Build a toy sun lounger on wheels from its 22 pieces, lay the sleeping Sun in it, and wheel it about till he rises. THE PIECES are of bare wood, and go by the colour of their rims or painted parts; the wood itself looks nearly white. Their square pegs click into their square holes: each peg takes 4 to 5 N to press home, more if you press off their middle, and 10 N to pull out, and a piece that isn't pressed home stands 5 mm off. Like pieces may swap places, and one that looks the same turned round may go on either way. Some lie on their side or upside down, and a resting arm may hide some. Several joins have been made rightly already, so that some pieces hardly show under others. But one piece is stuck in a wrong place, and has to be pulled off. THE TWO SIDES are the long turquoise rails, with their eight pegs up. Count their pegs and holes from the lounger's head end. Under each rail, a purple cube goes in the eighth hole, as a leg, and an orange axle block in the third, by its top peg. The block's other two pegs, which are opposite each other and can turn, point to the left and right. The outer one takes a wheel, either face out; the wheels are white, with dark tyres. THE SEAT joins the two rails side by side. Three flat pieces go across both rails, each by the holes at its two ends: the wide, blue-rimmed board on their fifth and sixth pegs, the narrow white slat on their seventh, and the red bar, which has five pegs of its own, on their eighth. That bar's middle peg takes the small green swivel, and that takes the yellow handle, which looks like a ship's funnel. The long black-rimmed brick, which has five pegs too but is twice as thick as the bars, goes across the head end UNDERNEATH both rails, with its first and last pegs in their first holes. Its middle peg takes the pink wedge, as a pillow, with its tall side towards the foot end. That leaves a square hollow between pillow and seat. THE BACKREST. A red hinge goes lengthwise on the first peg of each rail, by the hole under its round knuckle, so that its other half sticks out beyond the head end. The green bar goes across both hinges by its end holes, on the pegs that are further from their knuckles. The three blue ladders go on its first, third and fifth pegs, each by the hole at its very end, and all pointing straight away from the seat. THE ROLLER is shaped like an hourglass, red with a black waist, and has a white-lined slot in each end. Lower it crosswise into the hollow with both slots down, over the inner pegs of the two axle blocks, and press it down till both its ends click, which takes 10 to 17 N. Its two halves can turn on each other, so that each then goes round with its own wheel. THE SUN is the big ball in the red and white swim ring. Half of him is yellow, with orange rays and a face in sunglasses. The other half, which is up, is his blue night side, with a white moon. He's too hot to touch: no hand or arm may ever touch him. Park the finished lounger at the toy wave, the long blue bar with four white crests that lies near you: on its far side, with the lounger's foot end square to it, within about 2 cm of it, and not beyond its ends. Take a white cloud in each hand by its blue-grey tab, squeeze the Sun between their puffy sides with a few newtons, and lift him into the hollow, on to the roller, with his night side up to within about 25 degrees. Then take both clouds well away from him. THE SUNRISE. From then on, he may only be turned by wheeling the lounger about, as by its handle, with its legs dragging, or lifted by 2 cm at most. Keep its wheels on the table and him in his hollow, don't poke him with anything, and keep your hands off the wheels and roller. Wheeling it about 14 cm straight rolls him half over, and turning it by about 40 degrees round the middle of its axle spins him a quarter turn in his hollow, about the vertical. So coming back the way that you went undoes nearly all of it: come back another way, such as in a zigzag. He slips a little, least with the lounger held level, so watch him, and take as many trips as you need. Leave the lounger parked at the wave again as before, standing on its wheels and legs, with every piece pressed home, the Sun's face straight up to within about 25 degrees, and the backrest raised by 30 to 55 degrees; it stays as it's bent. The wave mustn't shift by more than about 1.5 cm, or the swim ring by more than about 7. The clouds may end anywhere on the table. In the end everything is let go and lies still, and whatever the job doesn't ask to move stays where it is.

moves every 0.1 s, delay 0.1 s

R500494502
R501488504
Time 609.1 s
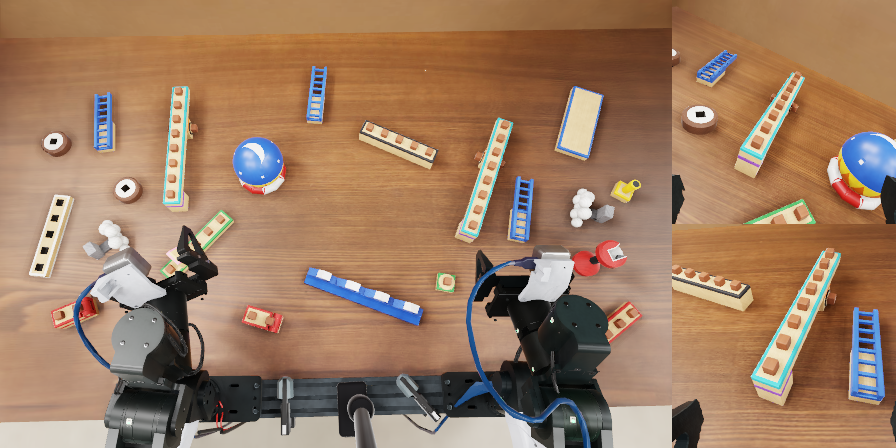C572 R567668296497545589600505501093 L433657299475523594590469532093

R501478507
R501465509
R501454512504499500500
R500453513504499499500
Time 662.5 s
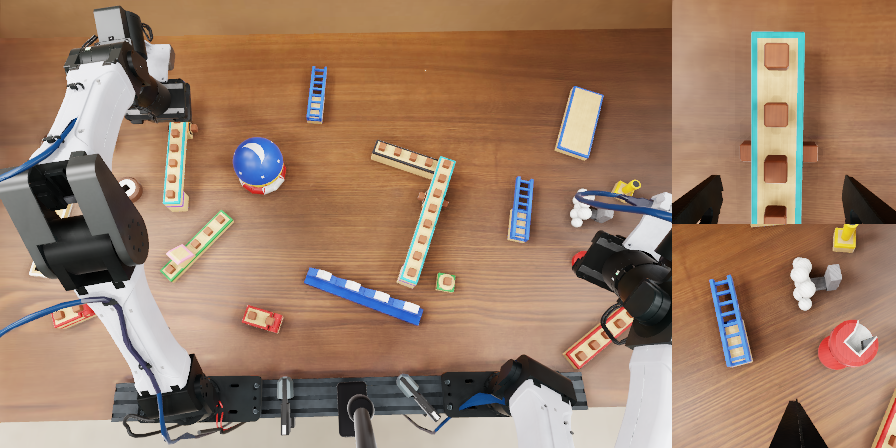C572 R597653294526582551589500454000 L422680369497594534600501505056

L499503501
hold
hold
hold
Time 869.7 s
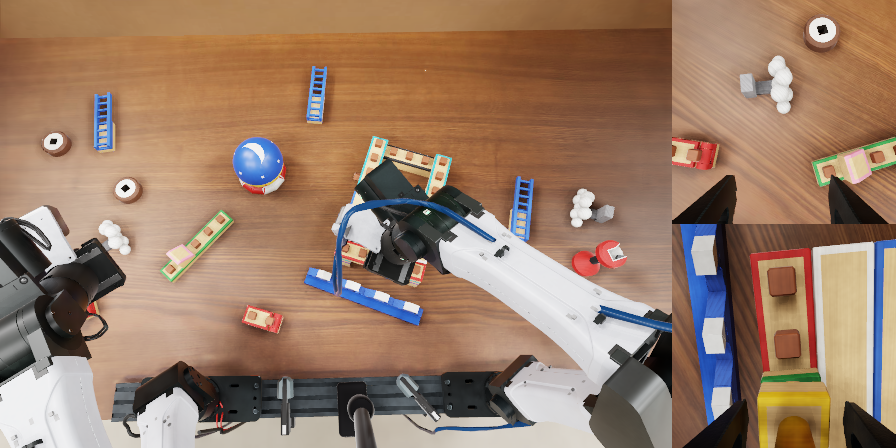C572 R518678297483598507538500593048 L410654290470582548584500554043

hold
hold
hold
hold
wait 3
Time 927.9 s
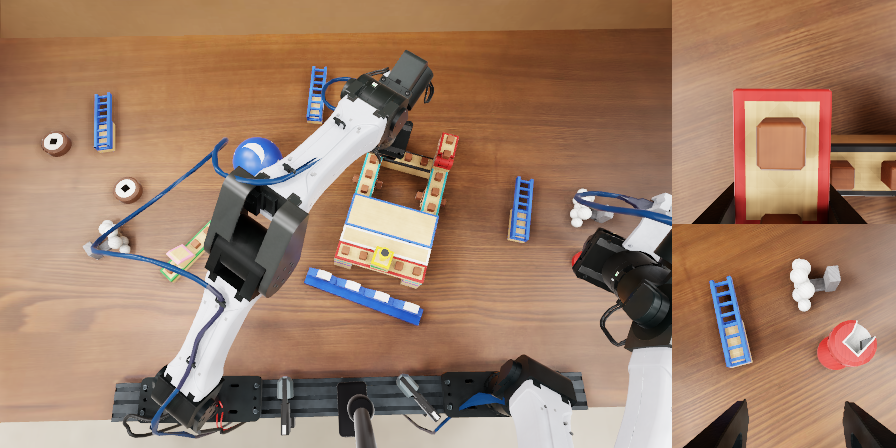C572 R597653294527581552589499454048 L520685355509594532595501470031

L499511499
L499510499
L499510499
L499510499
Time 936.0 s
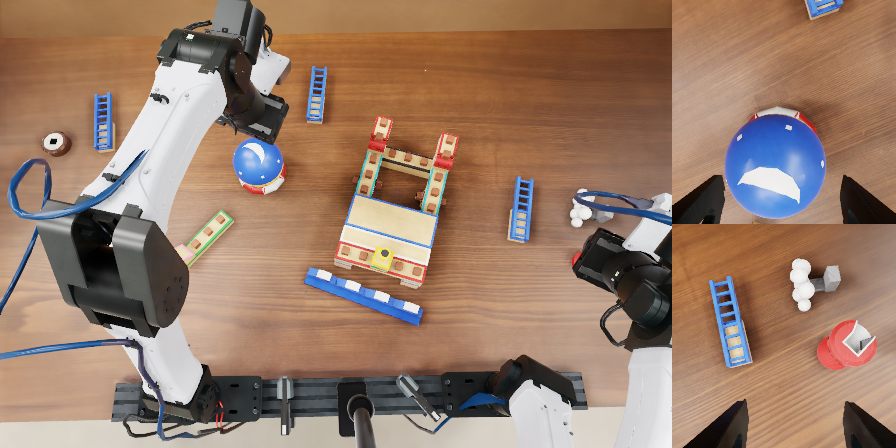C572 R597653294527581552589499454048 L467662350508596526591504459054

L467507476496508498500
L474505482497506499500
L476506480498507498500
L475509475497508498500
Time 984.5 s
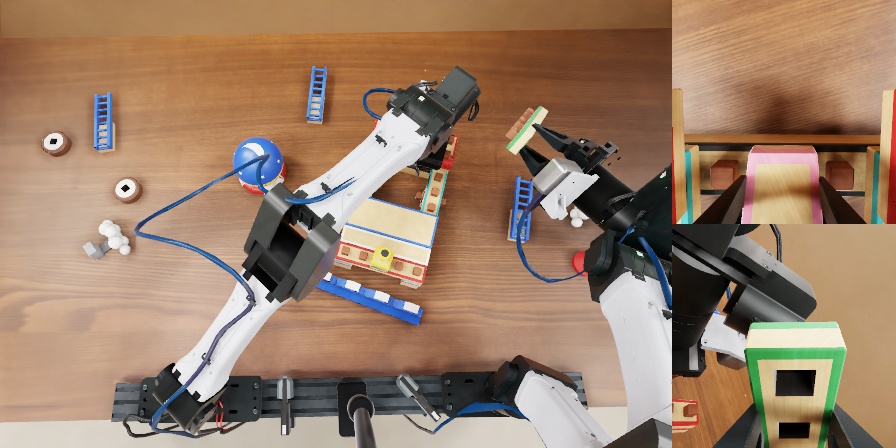C572 R564632330440512579541420543031 L535685350509594532596501471031

L498504498
L498504499
L498503499
L499503499
L499503499
L500503499
L500503499
L499503499
L499503500
L499503500
L500503499
L500503499
L499502500
L499502500
L499502500
L499502499
L499502499
L499502498
L498502498
L498502498
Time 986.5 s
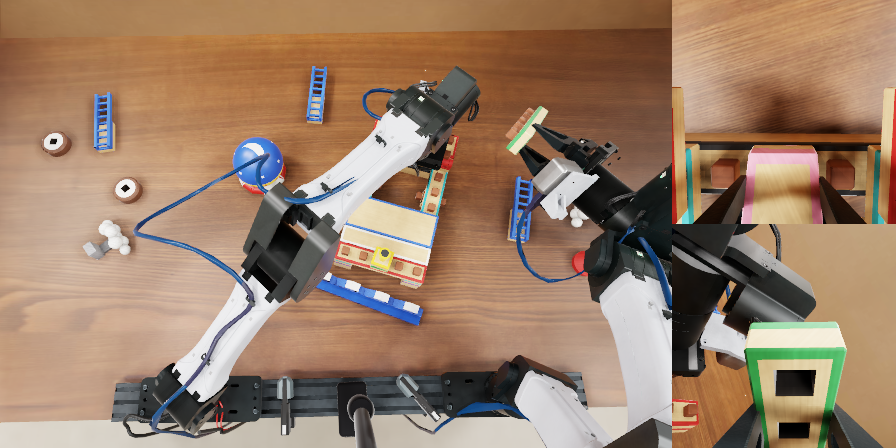C572 R564632330440512579541420543031 L535685350509594532596501471031

L498502498
L498502498
L499502498
L499502498
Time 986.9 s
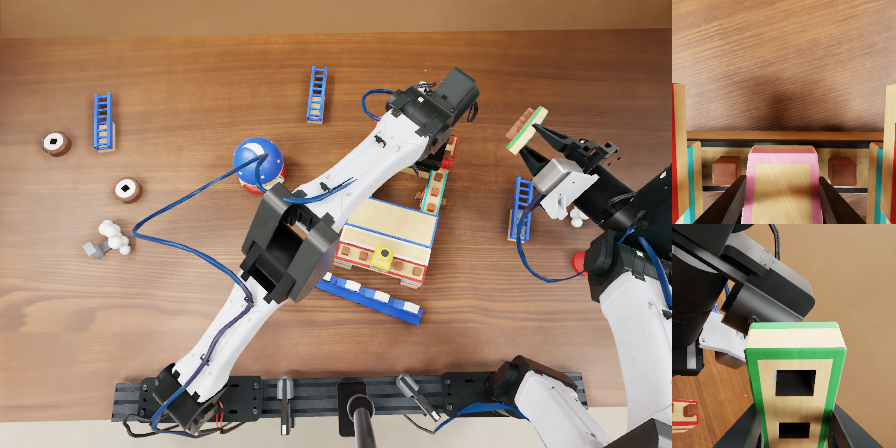C572 R564632330440512579541420543031 L535686349508594532596501471031

L501496501
L501496501
L501496501
L501496501
L501496501
L501496501
L501496501
L501496501
L501496501
L501496501
L501496501
L501496501
L501497501
L501497501
L501497501
L501500500
L500503500
L499504499
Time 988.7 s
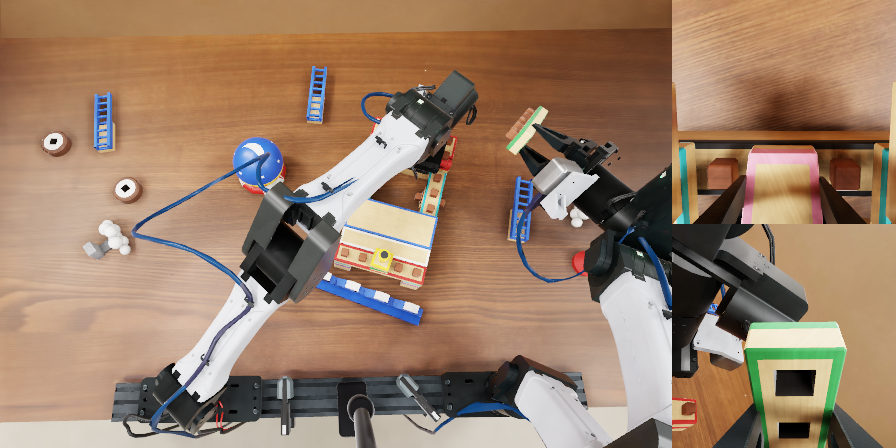C572 R564632330440512579541420543031 L534687348508595531596502471031

L499506499
L499508498
L499507498
L498507498
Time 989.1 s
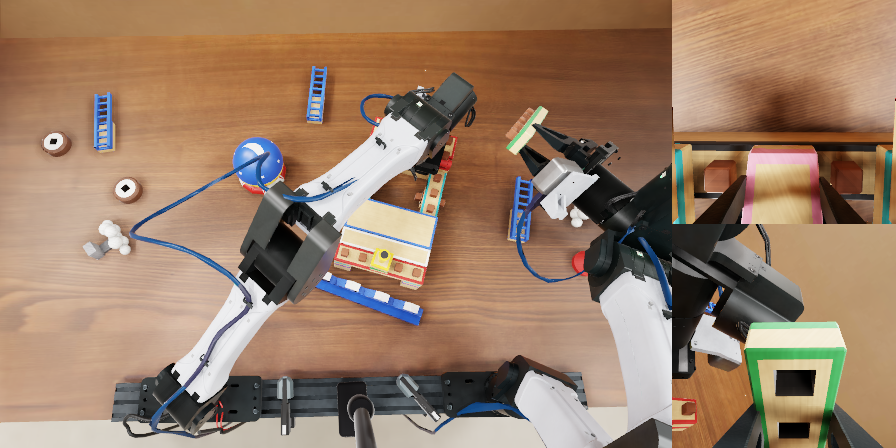C572 R564632330440512579541420543031 L534688348508594532596501471031

L498507498
L498507498
L499507498
L499507498
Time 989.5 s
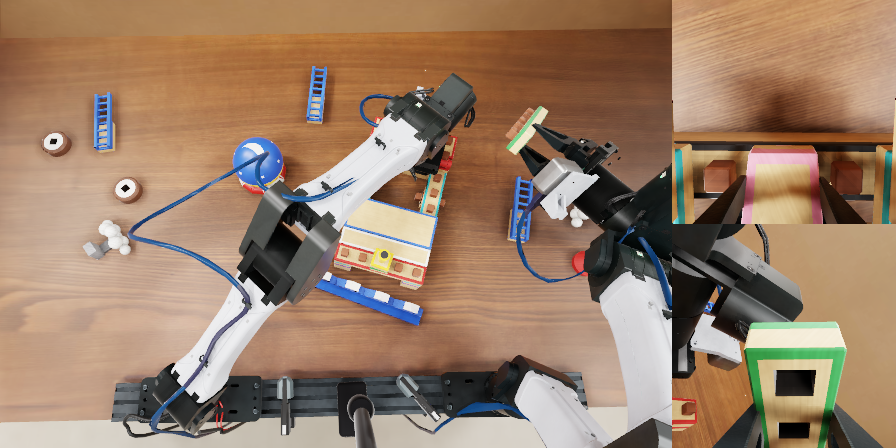C572 R564632330440512579541420543031 L534688348509594532596501471031

L499507498
L498507498
L498506498
L499506498
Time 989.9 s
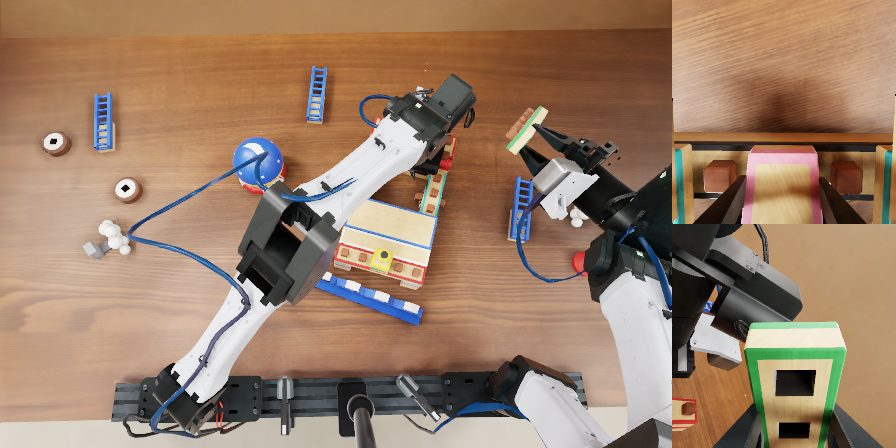C572 R564632330440512579541420543031 L534688348509594532596501471031

L499506498
L499506499
L498506499
L499506499
L499502499
L499498500
L500498502500500500514
L501498502500500500506
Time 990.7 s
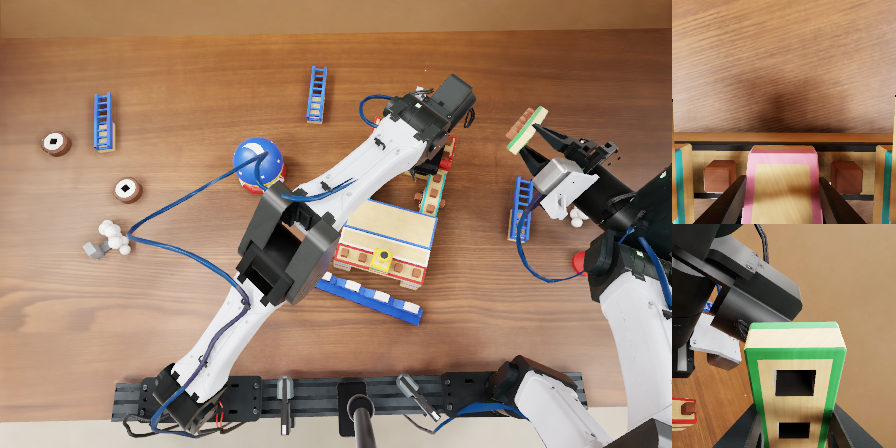C572 R564632330440512579541420543031 L534688348509594532596501471031

L502498502501500500505
L504495504
L505490506503500498500
L504489507503500498500
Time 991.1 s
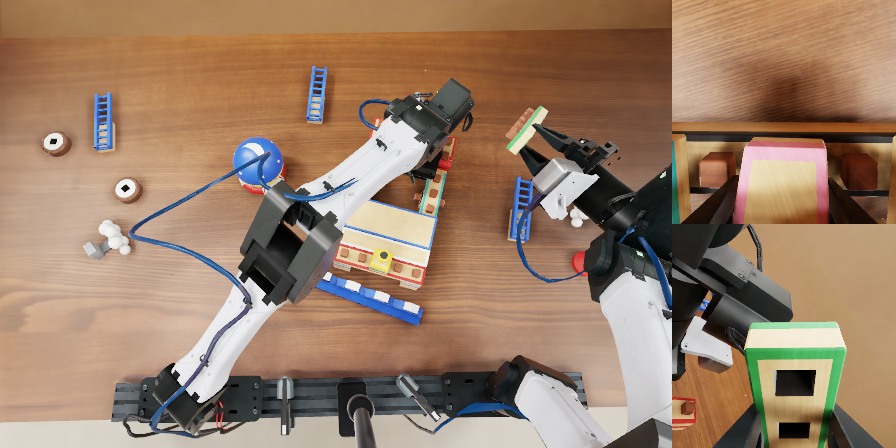C572 R564632330440512579541420543031 L533690347506595529596503471037

L504489507503500498500
L505489506503500498500
L504491505503500498500
L502494503
L501495502
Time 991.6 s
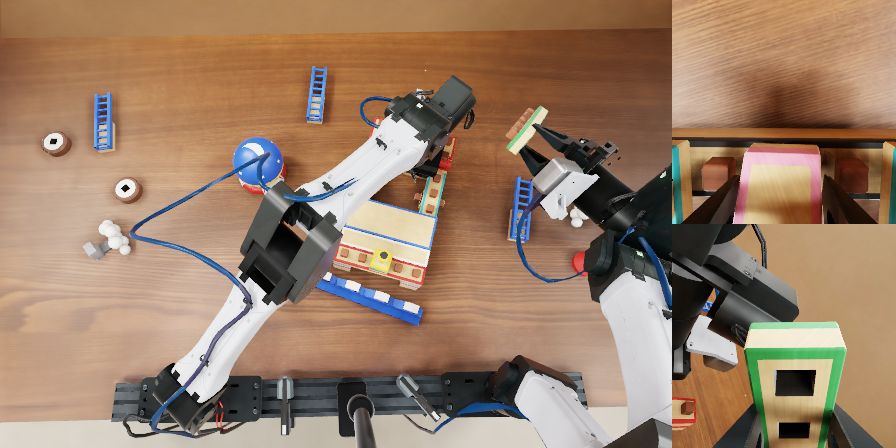C572 R564632330440512579541420543031 L534689348507595531596502471037

L501496502
L501496501
L501496501
L501496501
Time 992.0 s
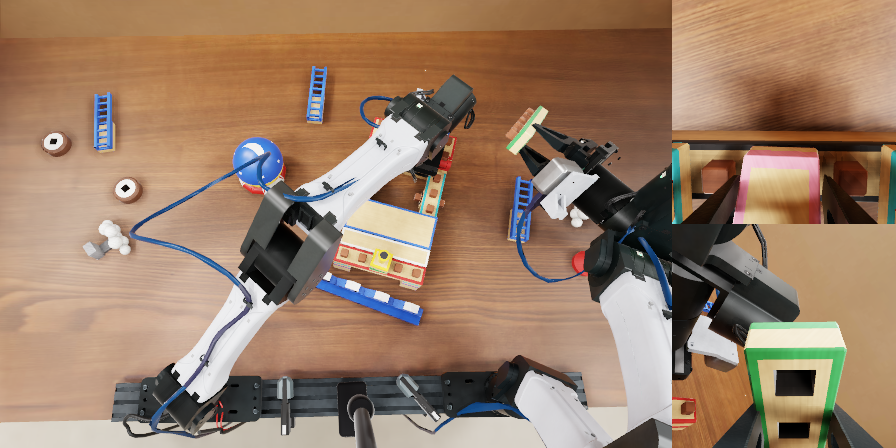C572 R564632330440512579541420543031 L534689348507595531596502471037

L501496500
L501496500
L500497500
L500496501
L500497500
L500497500
L500497500
L500497500
L500497500
L500497500
L500488500500505499500
L500479501501511498500
L502471500501516497500
L502466500501519496500
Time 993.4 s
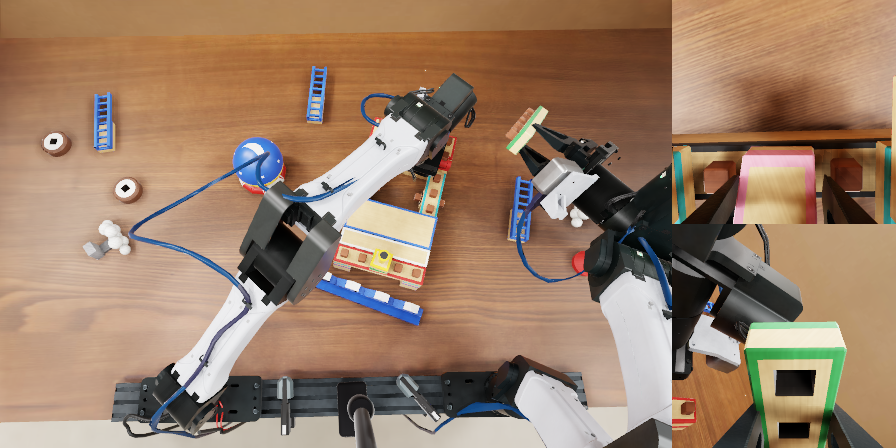C572 R564632330440512579541420543031 L534686348509594532594502466037

L500476500500514497500
L501487499499509498500
L502495498498505498500
L503497498498503498500
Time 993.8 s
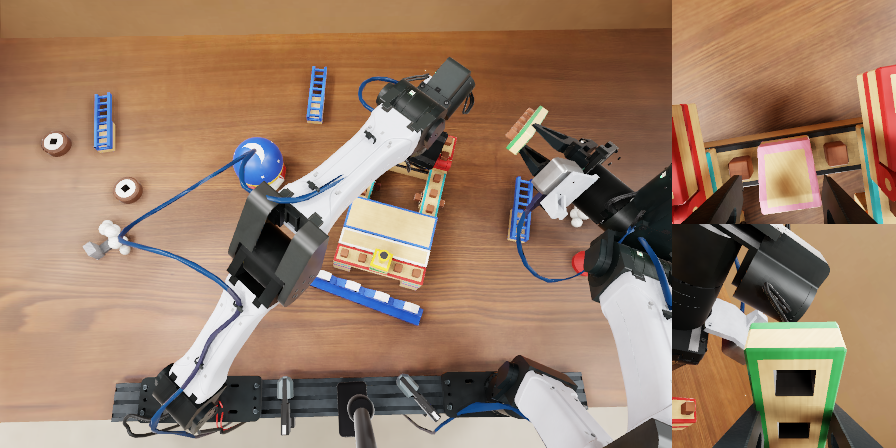C572 R564632330440512579541420543031 L534680349514594532589502455037

L503496499498502498500
L502496500499501498500
L502499501
L500502500
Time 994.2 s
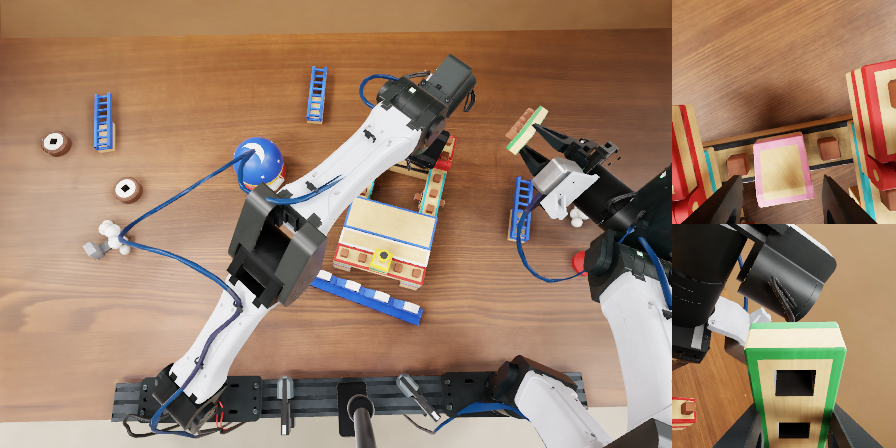C572 R564632330440512579541420543031 L534678348515594531588501453037

L500502500
L500502500
L500502500
L500502500
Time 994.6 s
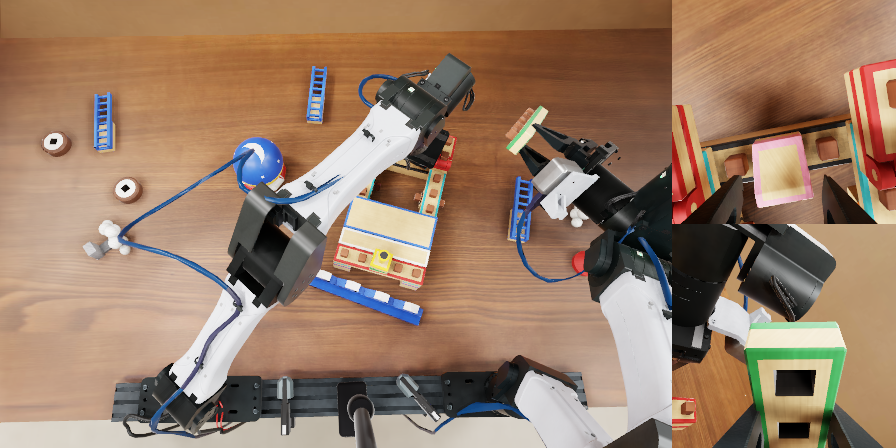C572 R564632330440512579541420543031 L534678348516594531588500453037

L499502500
L499502500
L499502500
L499502500
L499502500499500500463
L499502500499500500463
L499502500499500500487
L500502499
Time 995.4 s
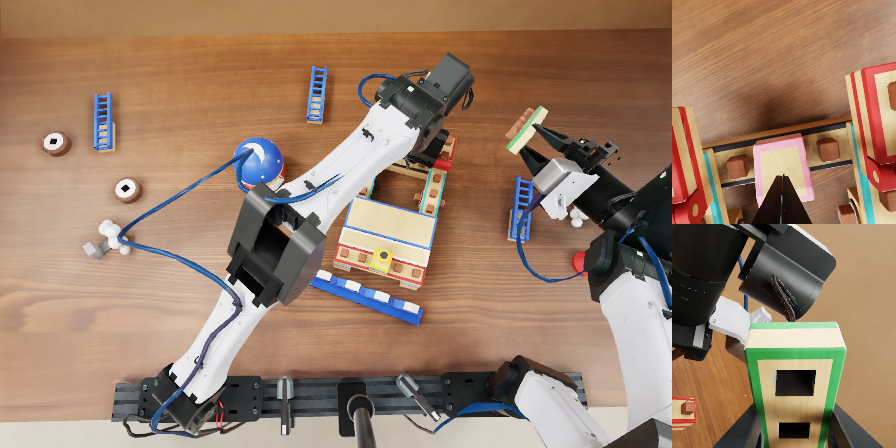C572 R564632330440512579541420543031 L534678349516594531588500453000

L501502499
L501502499
L501506499
L501509499
L500510499
L499514498
L498516497
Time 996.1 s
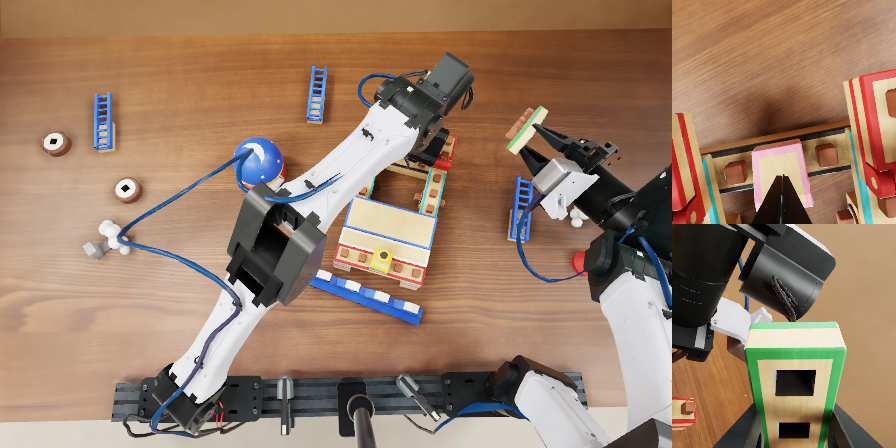C572 R564632330440512579541420543031 L535679349517593531588499453000

L498517497
L497518496
L498515497
L498510497
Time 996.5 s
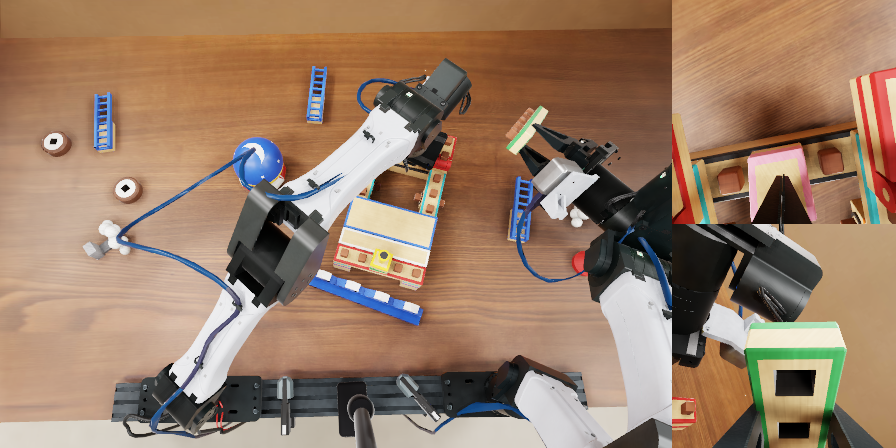C572 R564632330440512579541420543031 L535682349517593531588499453000

L498509497
L498508497
L498509497
L498509497
L498508496
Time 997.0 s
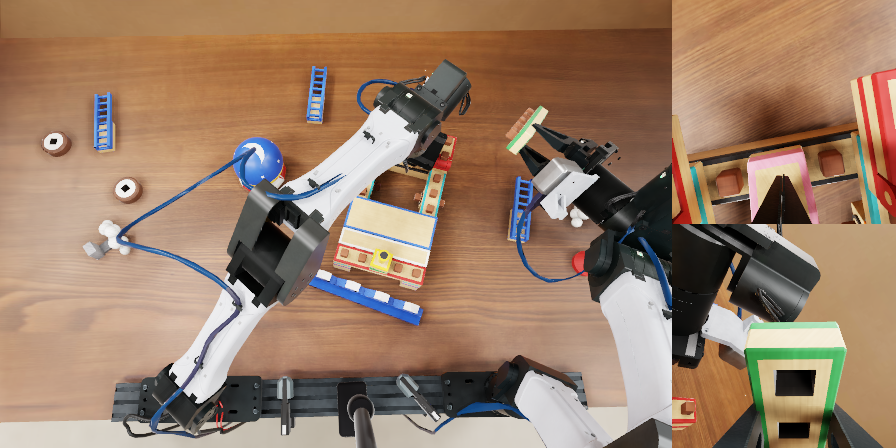C572 R564632330440512579541420543031 L535682349517593532588499453000

L497507496
L497507496
L497506496
L497506496
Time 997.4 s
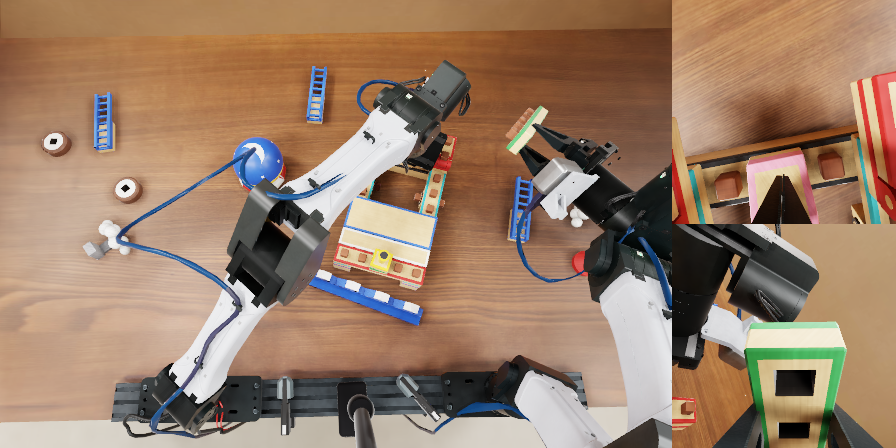C572 R564632330440512579541420543031 L535683350518593532588499453000

L497506496
L498505497
L498505497
L498505498
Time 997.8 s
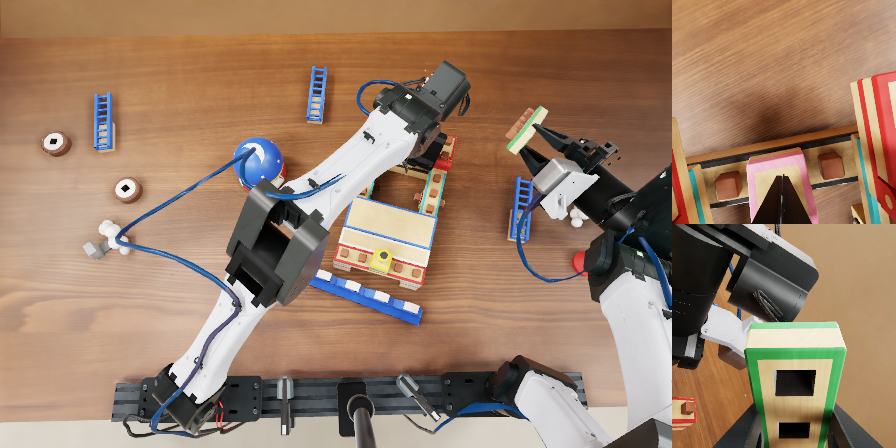C572 R564632330440512579541420543031 L535683350518593532588499453000

L498505498
L498505498
L498505498
L498505498
L499505498
L499505498
L498505498
L499495497
L500485496
L501476497
L506467504
L510471511505500496500
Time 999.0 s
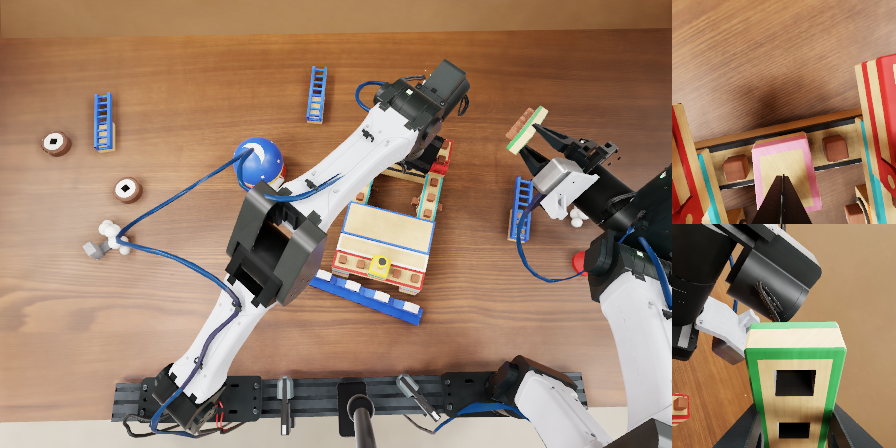C572 R564632330440512579541420543031 L531681345512596525588501453000

L514475515508500494500
L513479514508500494500
L512481513507500494500
L512481513507500494500
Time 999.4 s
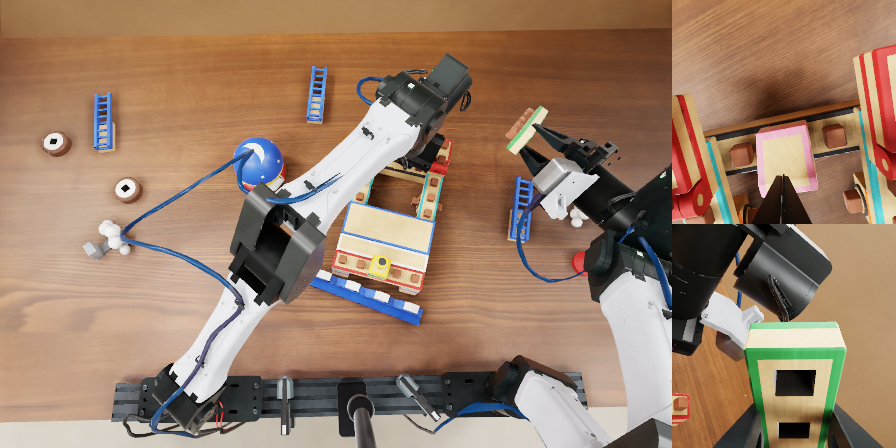C572 R564632330440512579541420543031 L531679345511596524588502453000

L512481513507500494500
L511483512506500495500
L507488508504500496500
L504494504
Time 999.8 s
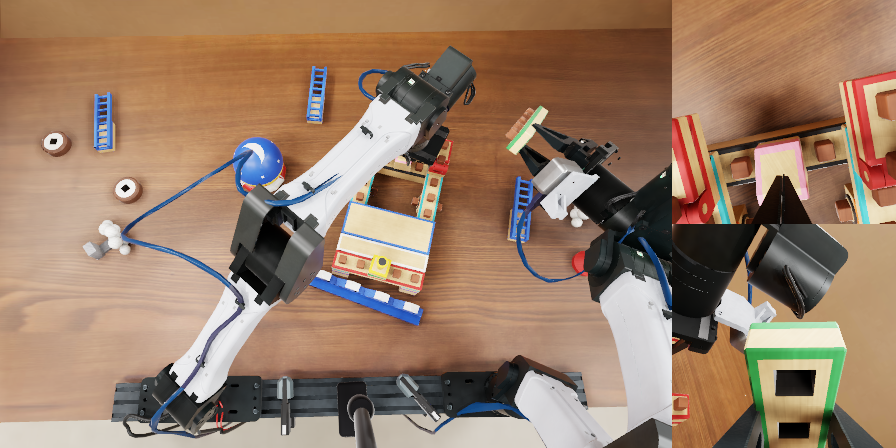C572 R564632330440512579541420543031 L534675348515594529588500453000

hold
hold
hold
L498503496500496500540
L497505493500492500540
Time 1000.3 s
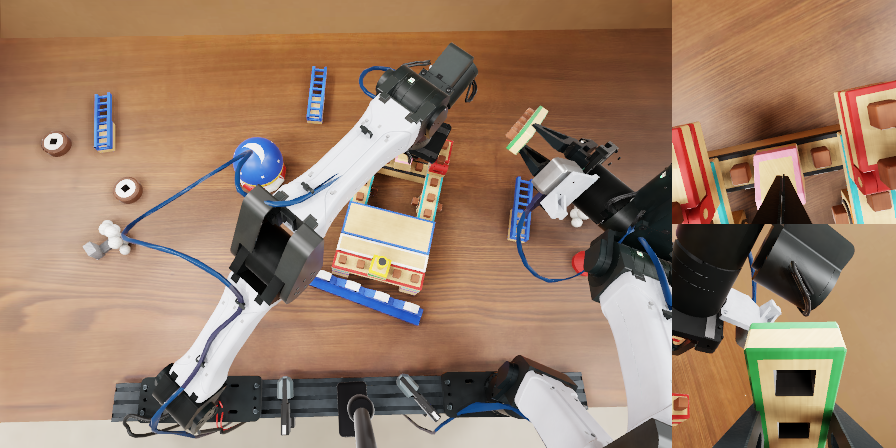C572 R564632330440512579541420543031 L535674349517594531589499453017

L495505491499493501526
L495497489500491500500
L496489492503490499500
L494487491503489499500
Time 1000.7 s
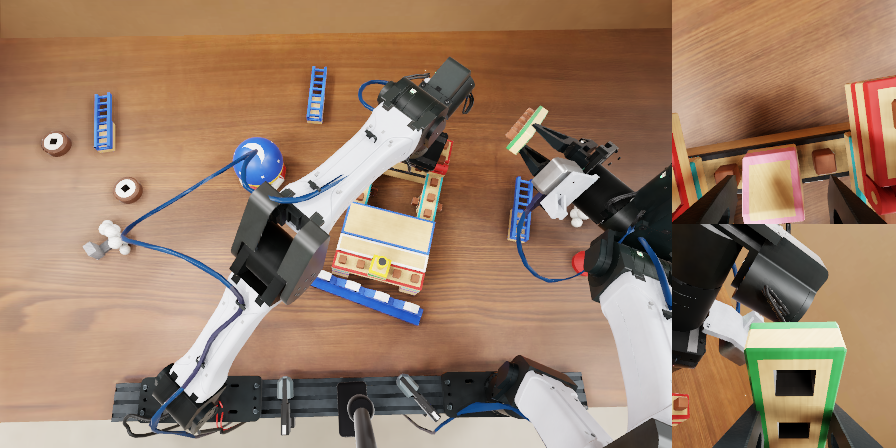C572 R564632330440512579541420543031 L534681347514595528591499458042

L495483492503489499500
L495483492503489499500
L494485492503489499500
L494485494503491499500
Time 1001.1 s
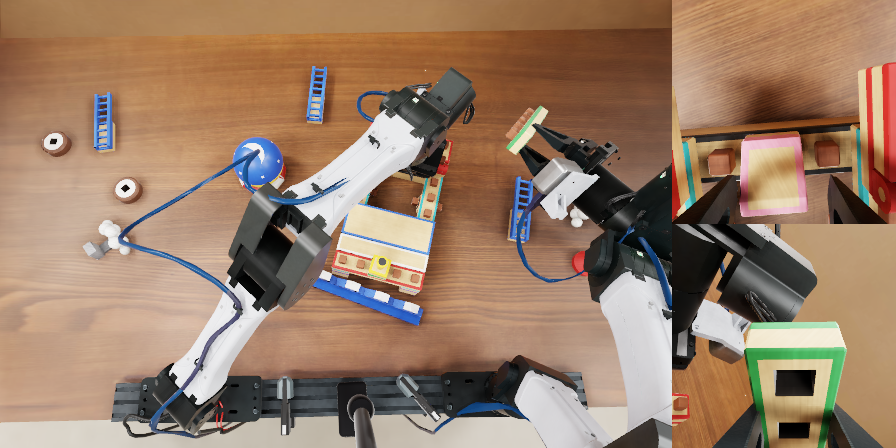C572 R564632330440512579541420543031 L533683345511595529594499466042

L495482497504494499500
L497480499504496499500
L497479499504497499500
L497479499504497499500
